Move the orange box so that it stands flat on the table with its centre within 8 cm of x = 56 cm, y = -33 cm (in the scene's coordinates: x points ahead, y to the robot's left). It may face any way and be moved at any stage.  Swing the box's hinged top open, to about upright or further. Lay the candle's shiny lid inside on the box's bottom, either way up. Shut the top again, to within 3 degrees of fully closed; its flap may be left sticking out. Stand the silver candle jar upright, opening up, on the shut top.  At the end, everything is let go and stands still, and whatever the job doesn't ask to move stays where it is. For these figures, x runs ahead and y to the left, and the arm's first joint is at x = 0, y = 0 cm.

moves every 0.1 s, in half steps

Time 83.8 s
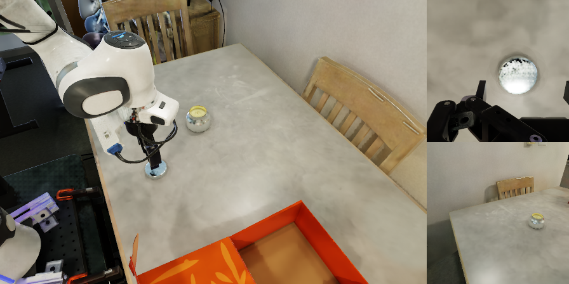C548 R456653370494600503451494587087e402499321

R522560511493496488500
R529536498493496488500
R529514491497498490500
R526500490501500493500
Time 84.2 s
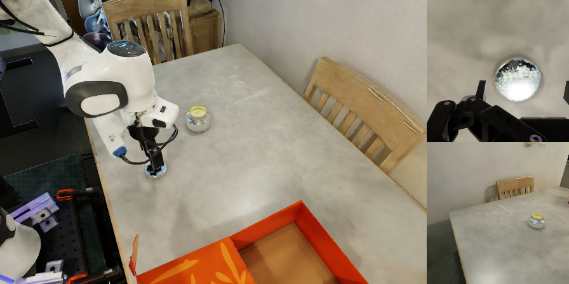C548 R457659372497600499448500586087e400503337

R520496491503502494500
R519496492503502494500
R515496490
R508498489
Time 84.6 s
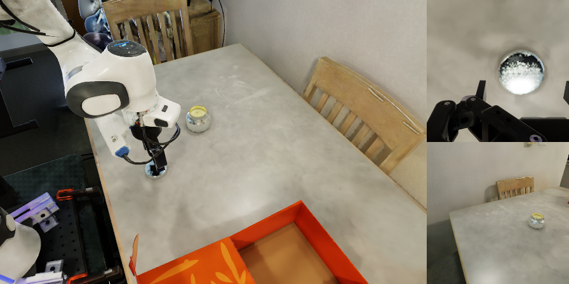C548 R459659372500600500449500586087e400503337

R501500490
R496500493
R494500497
R496498500
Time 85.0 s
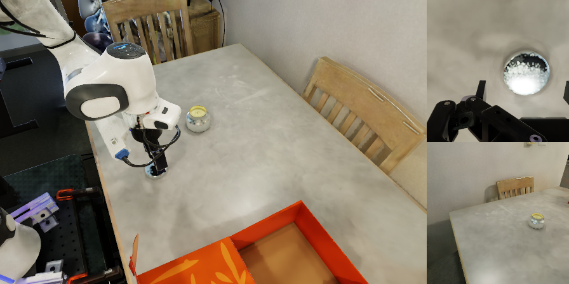C548 R460659370500600500449501586087e400503337

R496498502
R497496504
R497496504
R497496504
R496498502
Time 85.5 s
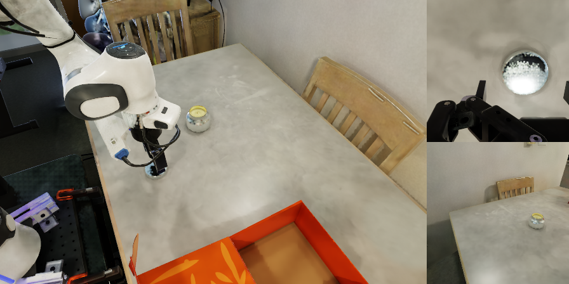C548 R460659371500600500449500586087e400503336

hold
hold
hold
hold
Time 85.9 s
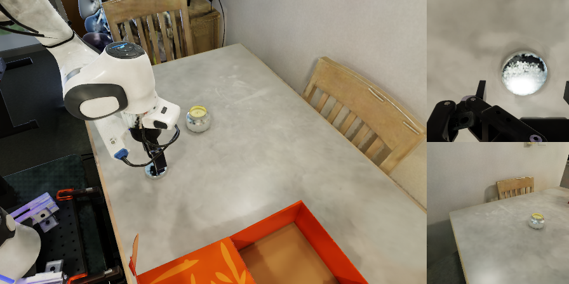C548 R459659371500600500449500586087e400503336

hold
R496518502
R492534507
R494548506
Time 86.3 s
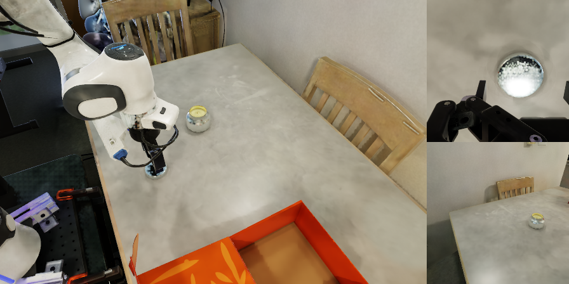C548 R458660372499600502449498586087e401503337

R501558502
R507560496
R512560498
R514546501
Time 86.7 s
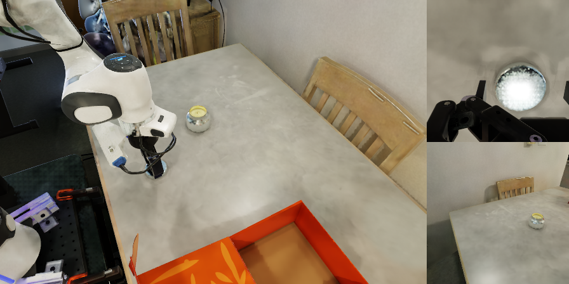C548 R456666371499600502448498586087e402506342

R515534503
R514524504
R512518505
R509516504
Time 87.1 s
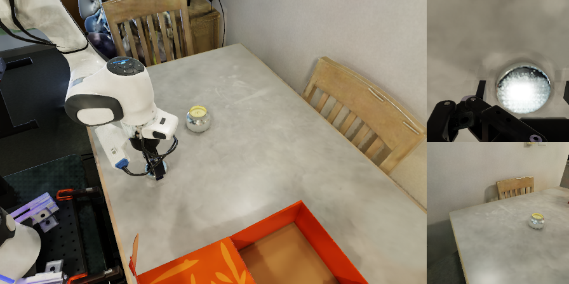C548 R457668371500600501449499586087e403508345

R508516502
R505512502
R503508501
hold
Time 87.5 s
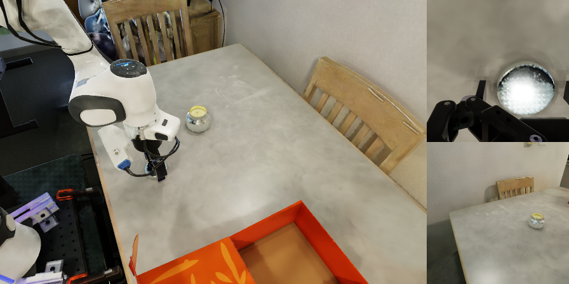C548 R458670372500600500449500586087e404509348

hold
hold
R498496501
R498496501
R498496501
R498496501
R498496501
R498496501
R498496501
R498496501
R498496501
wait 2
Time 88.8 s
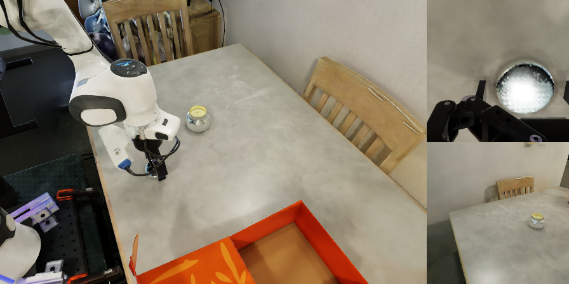C548 R458670372500600500449500586087e404509348

hold
R498500496
R497500495
R497500495
R497500495498500501460
R498500496500500500460
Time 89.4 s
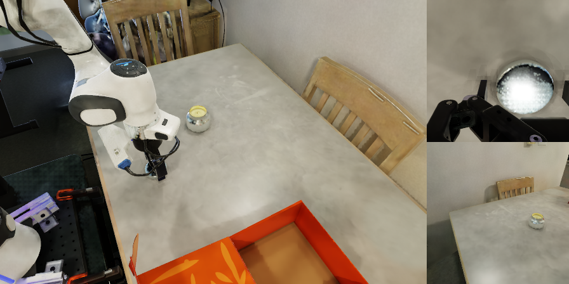C548 R458670372500600500449500586080e404509348

R499500498500500500460
R499500498500500500460
R500500500500500500460
R500500500500500500460
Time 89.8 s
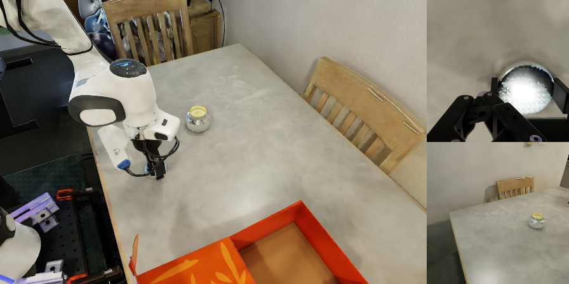C548 R458669372500600500449500586062e404509348

R500500500500500500460
R500500500500500500460
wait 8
R500472500
R500444500
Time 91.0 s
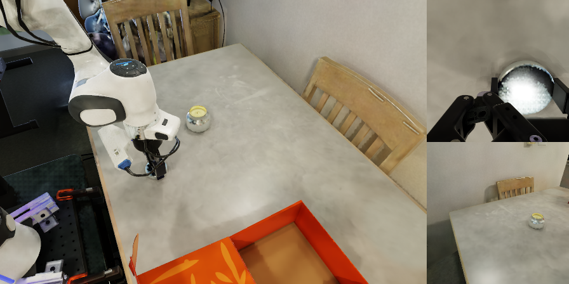C548 R459668371501600500448501586062e403508346

R500398500
R489362504
R509350488504504507490e520434241
R533348468505506509490e535452226
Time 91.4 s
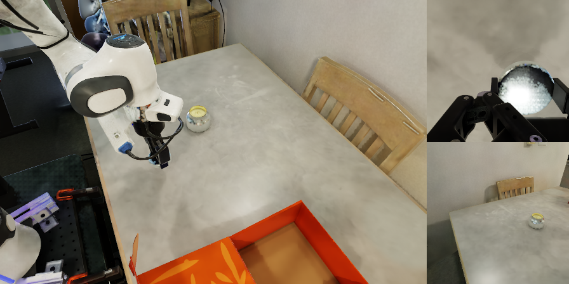C548 R463654371503600497446504584062e401501330

R585370438505508509490e538472281
R633392414506508506490e531488356
R667416402505508504490
R676440401
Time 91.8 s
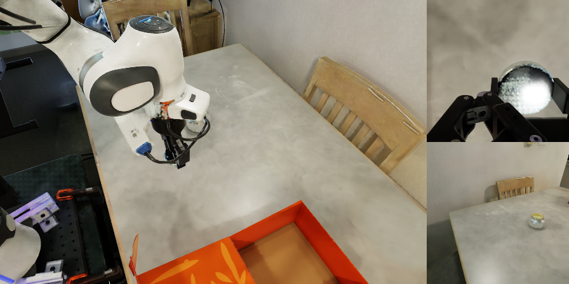C548 R479640358499600504450496587062e405499309

R678456409
R686462415489496497490
R691468407481494494490
R689476399477492496490
